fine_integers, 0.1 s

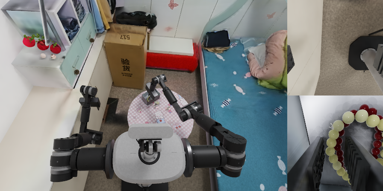R 626 -55 27, 12 7 -99, -86 -49 -14, 20. L 472 434 91, -3 1 -100, -2 -100 -1, 80. Camera -138 34 1293, 52 -2 -85, -2 -100 1
62593,-5541,2736,-26085,15177,-1107,1970,47215,43428,9086,-31331,246,433,8000

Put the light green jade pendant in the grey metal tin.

62527,-5545,3688,-26098,15169,-1090,1986,47386,43434,9248,-31337,262,429,8000
